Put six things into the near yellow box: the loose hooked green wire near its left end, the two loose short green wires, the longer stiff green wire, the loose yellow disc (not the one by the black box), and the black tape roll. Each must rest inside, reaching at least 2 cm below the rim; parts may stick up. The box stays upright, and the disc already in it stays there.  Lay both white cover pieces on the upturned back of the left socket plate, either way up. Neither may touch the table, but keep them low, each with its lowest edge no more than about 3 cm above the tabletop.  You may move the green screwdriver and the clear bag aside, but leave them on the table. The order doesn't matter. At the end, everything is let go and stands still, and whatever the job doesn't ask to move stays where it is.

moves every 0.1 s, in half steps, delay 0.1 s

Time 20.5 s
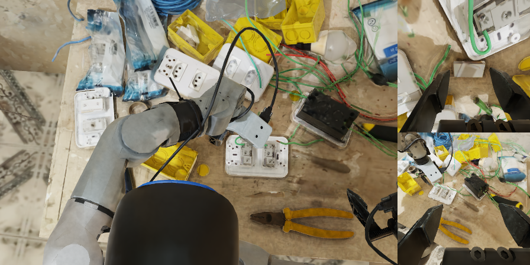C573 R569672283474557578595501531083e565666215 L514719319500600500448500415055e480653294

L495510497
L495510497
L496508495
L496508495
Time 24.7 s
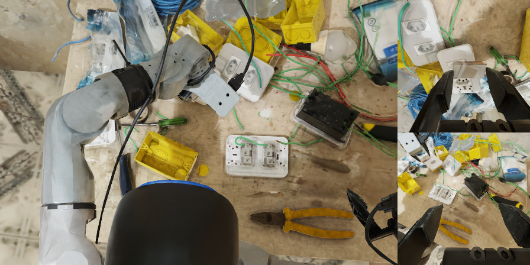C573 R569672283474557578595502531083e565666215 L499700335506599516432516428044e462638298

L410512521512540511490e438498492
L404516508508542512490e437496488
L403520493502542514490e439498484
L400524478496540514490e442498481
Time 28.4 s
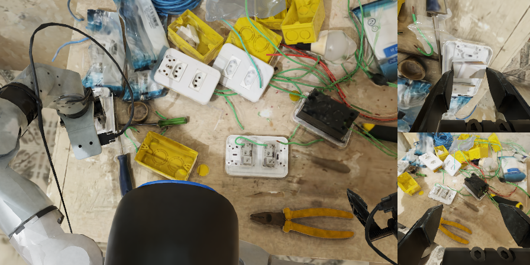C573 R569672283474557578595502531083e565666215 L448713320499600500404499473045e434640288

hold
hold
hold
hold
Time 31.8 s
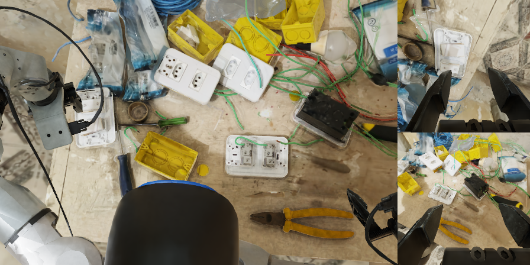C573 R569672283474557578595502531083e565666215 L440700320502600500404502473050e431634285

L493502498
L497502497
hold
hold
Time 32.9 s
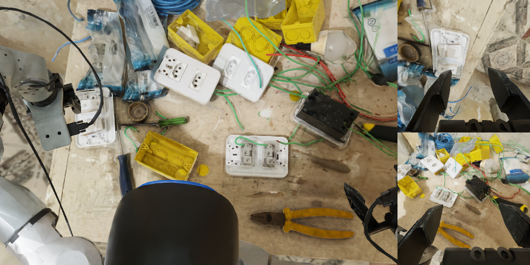C573 R568673286471554579595506531083e565668218 L439701320500600500404500474050e431634285

R466530550499490530500e506524545
R458536556497490531500e503524550
R447538561493486532500e504526557
R435542566492482531500e502524564
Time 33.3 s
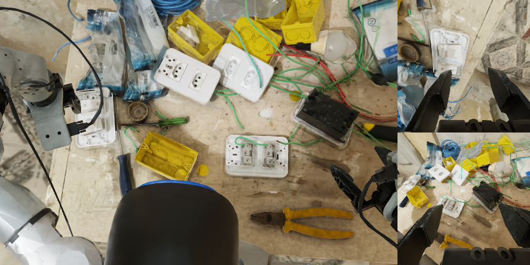C573 R563677296459548578591521535083e566672226 L439701320500600500404500474050e431634285

R422544566488478529500e500520571
R412546567484476524500e497518574
R401544563483472520500e496512579
R393546556478470514500e493506582
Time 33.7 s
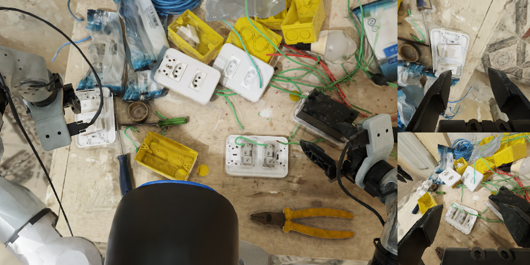C573 R551684308444545569582536544083e566675239 L439701320500600500404500474050e431634285

R388548550477466507500e489502583
R387548540477466498500e487496584
R391550532477466491500e483490582
R399550523477466483500e482484581
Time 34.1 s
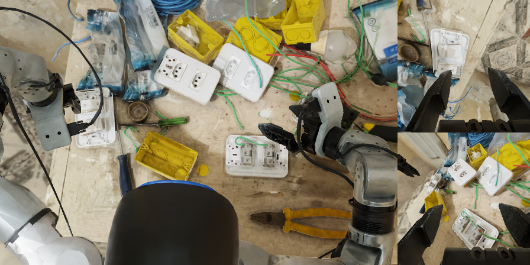C573 R534692317432551552573544552083e564675253 L439701320500600500404500474050e431634285

R408548518479466476500e479476581
R422550511481468469500e478472573
R438546508485472463500e477468569
R455544506489474459500e475466563
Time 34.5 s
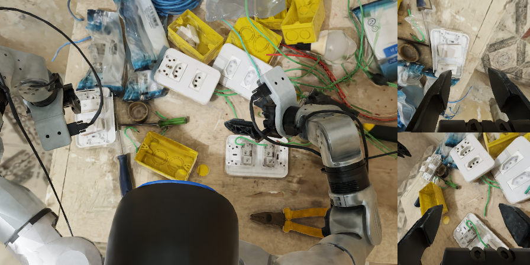C573 R520700321433567534570540560083e561671267 L439701320500600500404500474050e431634285

R472538508492478457500e475464558
R488534513497480456500e476462552
R500526516499484456500e476462546
R507518518502486459500e478464539
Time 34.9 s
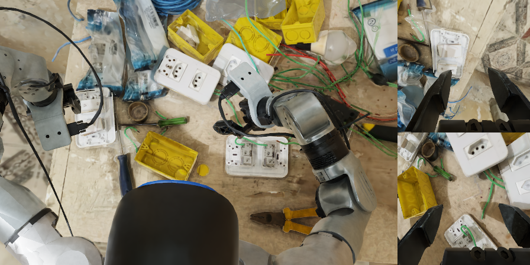C573 R517708323450583523571524566083e557666276 L439701320500600500404500474050e431634285

R512510521505490462500e480466535
R515504521506492466500e482468528
R514498520505494472500e485472523
R510494518506494479500e487478519
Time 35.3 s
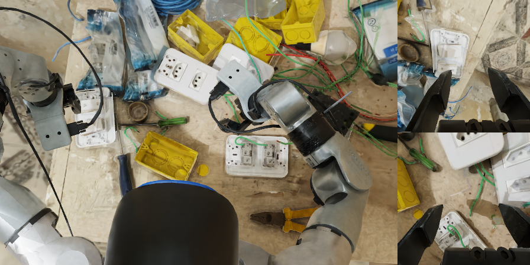C573 R520711326469593521571508570083e554661281 L439701320500600500404500474050e431634285

R504490515505496488500e490484513
R498488513506496495500e494490508
R492484512
R490482513
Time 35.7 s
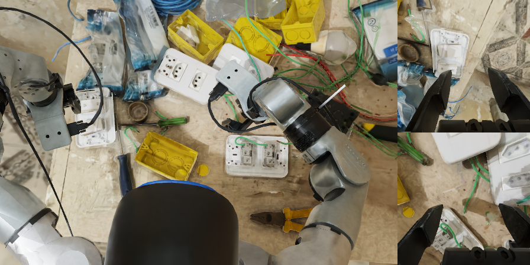C573 R522712326476595521570502571083e553659283 L439701320500600500404500474050e431634285

R490482513
R490482513
R491488508
R494492505
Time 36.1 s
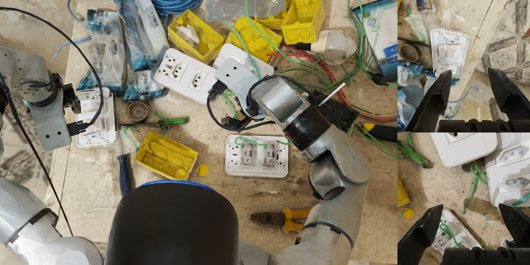C573 R522711327476594523570501572083e553658283 L439701320500600500404500474050e431634285

R497496503
hold
hold
hold
R500504500500502500460
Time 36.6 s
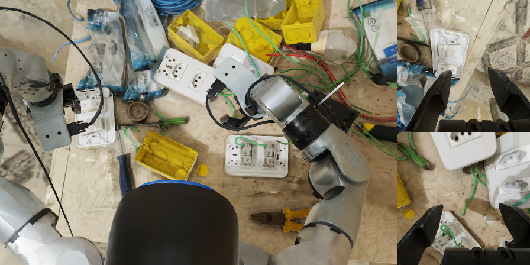C573 R521710328475594523569500572083e553658283 L439701320500600500404500474050e431634285

R498510501500502500460
R498516501498502501460
R503520500498504501469
R504522499499504498481
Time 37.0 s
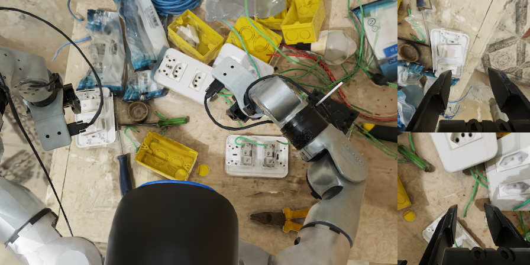C573 R520711328475594524570501572032e552659283 L439701320500600500404500474050e431634285

R502522499499502498493
R504520502
R506522500
R504518499
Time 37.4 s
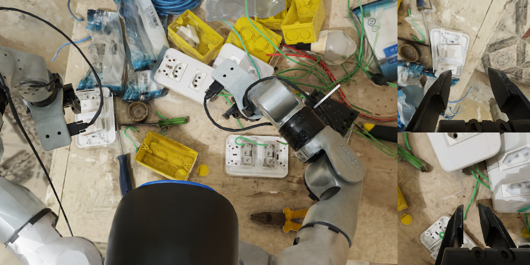C573 R520714328475594524571501571020e551660283 L439701320500600500404500474050e431634285

R503516497
R504516499
R503518497
R503518497
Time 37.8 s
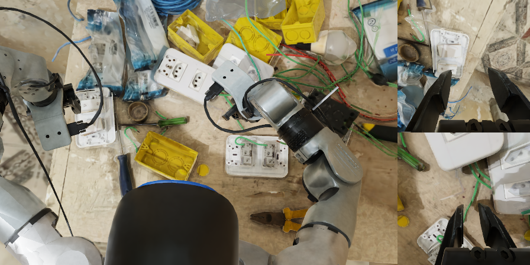C573 R520716329475594524571501571020e551661283 L439701320500600500404500474050e431634285

R506518498
R506516498
R506516498
R503518497
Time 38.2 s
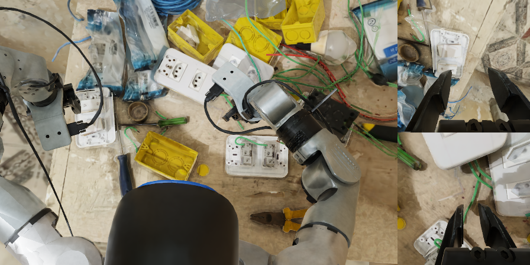C573 R520718329475594524571501571020e550662283 L439701320500600500404500474050e431634285

R503516497
R503516497
R505516496
R505516496
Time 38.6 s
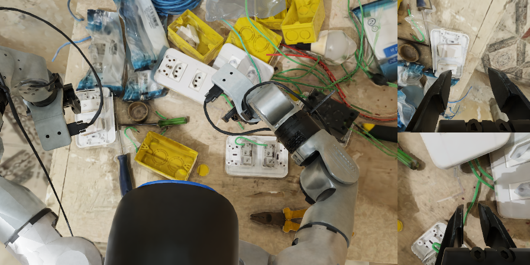C573 R520719329475594524571501571020e550662283 L439701320500600500404500474050e431634285

R505514496
R505512496
R505510496
R505508496
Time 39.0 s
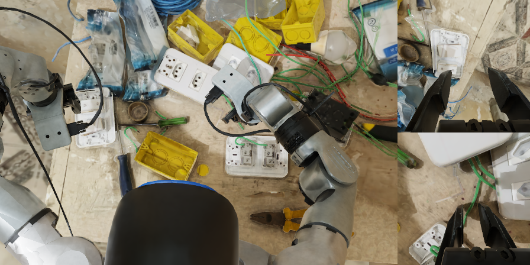C573 R520720329475594524571501570020e550663282 L439701320500600500404500474050e431634285

R503506495
R502506496
R503504497
R503504497
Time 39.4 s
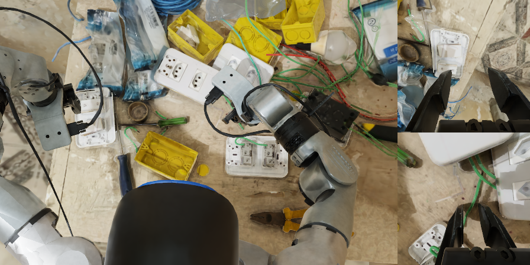C573 R520720329475594524571501571020e550663282 L439701320500600500404500474050e431634285

R503504497
R503504497
R503504497
R503504497
R503504497
R503504497
R502504496
R502504496
R502504496499502498480
R502504496499502498480
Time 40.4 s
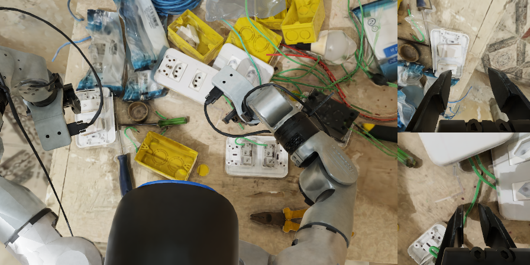C573 R521721329475594525571500571014e550663282 L439701320500600500404500474050e431634285

R498504494497502500492
R496502493
R496502493
R496502495
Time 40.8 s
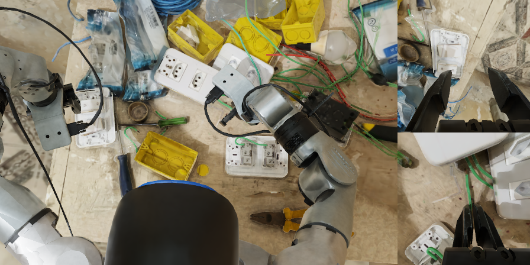C573 R521721329477594526571499570003e550663282 L439701320500600500404500474050e431634285

R496498495
R496492495
R505492490
R512494487
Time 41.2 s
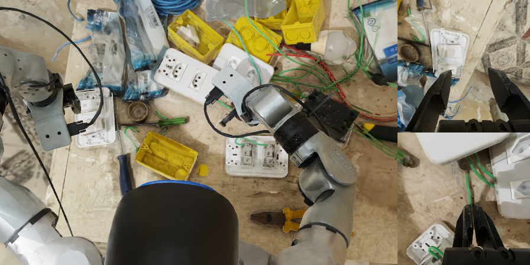C573 R521721328477594524571499570003e550663282 L439701320500600500404500474050e431634285

R519494489
R522494489
R515494496
R508494501
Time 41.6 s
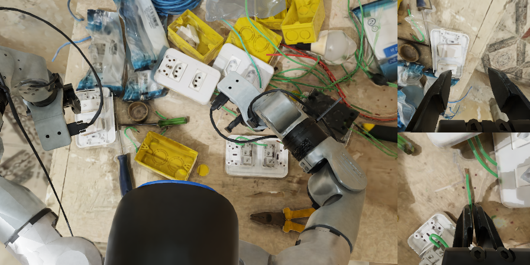C573 R524721325476594523571501570003e553663280 L439701320500600500404500474050e431634285

R504482505
R502470506
R501460507
R497462515507500502498
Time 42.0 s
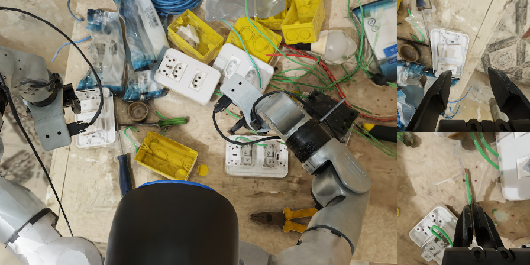C573 R525720323477595521571502570003e554663280 L439701320500600500404500474050e431634285

R497458518508500504498
R497456518507500502498
R496448517507500502498
R497460515507500502498
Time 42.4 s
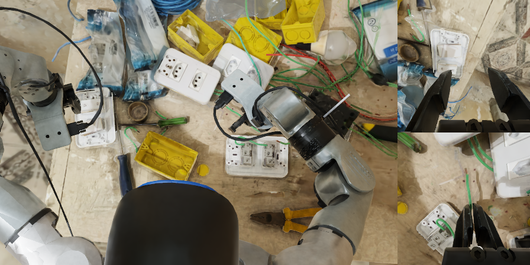C573 R525715324477595521571502570003e555661280 L439701320500600500404500474050e431634285

R499460514507500502498
R497456515507500502498
R496448517507500502498
R497458515507500502498
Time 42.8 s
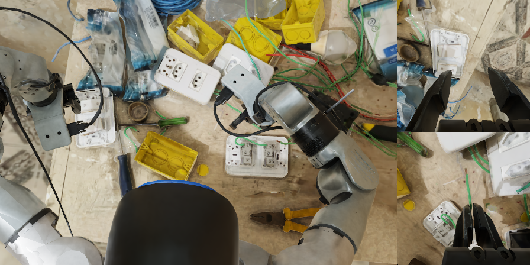C573 R525710323477595521571502570003e556659281 L439701320500600500404500474050e431634285

R499472514507500502498e508476506
R497480515507500502498e507480505
R496484514507500502498
R495486512507500502498
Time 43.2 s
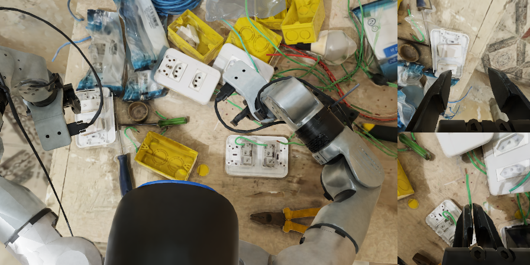C573 R525708324477595520572503570003e557656282 L439701320500600500404500474050e431634285

R496486514508498501498
R496486514507500502498
R498490510
R500494506
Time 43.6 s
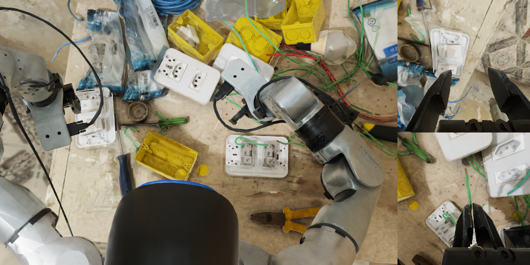C573 R524707325476594523571501570003e557656282 L439701320500600500404500474050e431634285

R501498504
hold
hold
hold
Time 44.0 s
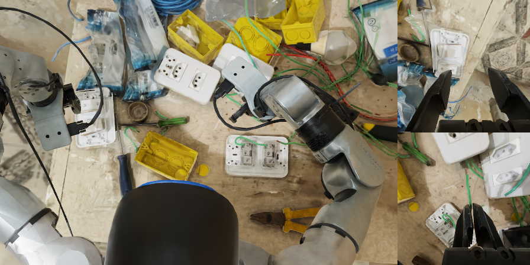C573 R524706326475594524572501570003e557656282 L439701320500600500404500474050e431634285

hold
R472500492500488500498e492498506
R406498470501458502498e469496519
R333500427503422503498e440492535
R303504382500398500498e420488539
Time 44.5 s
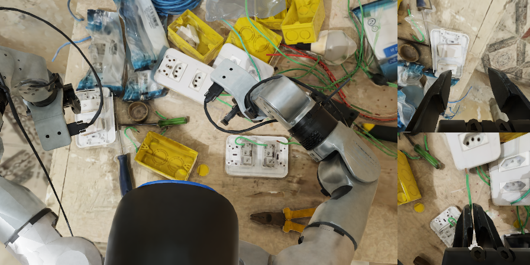C573 R515705323472594522561500579003e554655284 L439701320500600500404500474050e431634285

R333512358497400497498e421486533
R399516381495426494498e443490519
R456516430495462497498e472496508
R488510471496486498498
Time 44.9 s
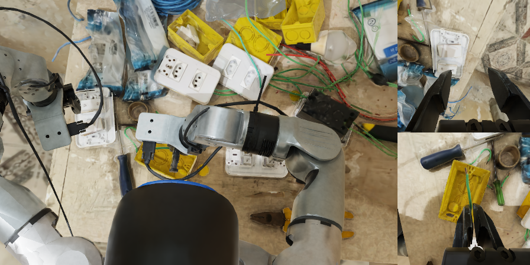C573 R489706304466594505513499599003e542653289 L439701320500600500404500474050e431634285

R495504488
R498502494
R498500494
R498500494
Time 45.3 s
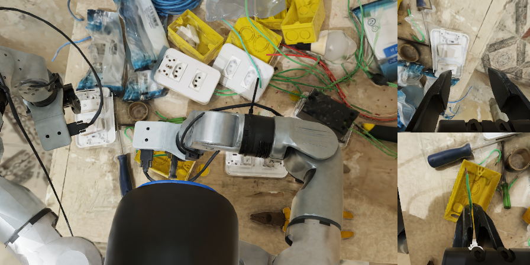C573 R488706302466594503510500600003e541652290 L439701320500600500404500474050e431634285

R497500497
hold
hold
R496506501
R491510502
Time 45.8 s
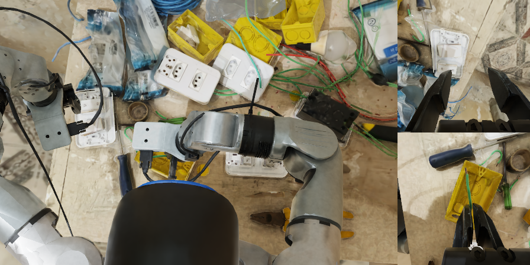C573 R488706302466594503509501600003e541652290 L439701320500600500404500474050e431634285

R493522504
R498530504
R501528504
R503528503
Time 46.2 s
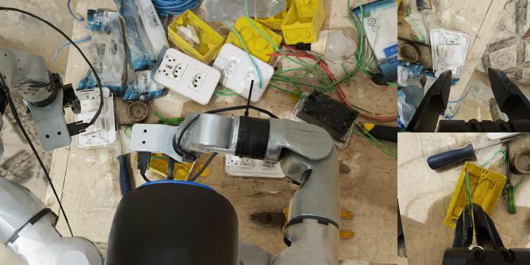C573 R486710302465594502509501600003e540654289 L439701320500600500404500474050e431634285

R503530503
R503526503
R500520503
R501516502
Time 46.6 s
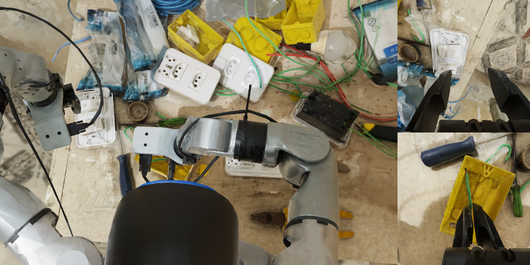C573 R487714302465594502509501600003e540656289 L439701320500600500404500474050e431634285

R500512500
R501506502
R501504502502500499514
R503504500502500499509
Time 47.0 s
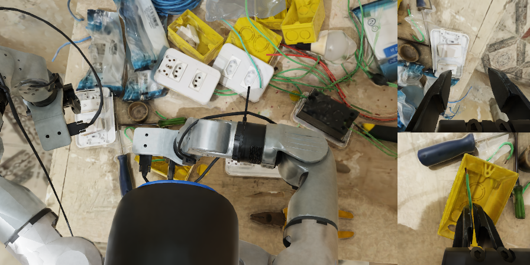C573 R486715302465594502509501600004e539657289 L439701320500600500404500474050e431634285

R501502502502500499506
hold
hold
hold
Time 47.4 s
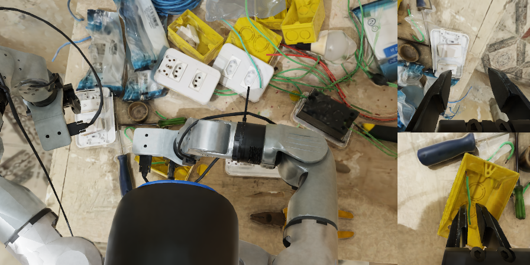C573 R486715302466594502509501600012e539657288 L439701320500600500404500474050e431634285

R502490499
R500478500
R499466498
R497460500
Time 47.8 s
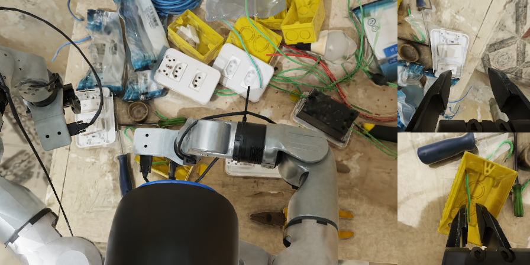C573 R487714302467594503509500600012e539656289 L439701320500600500404500474050e431634285

R499460498
R497460500
R496460498498500501523
R499460498498502501523
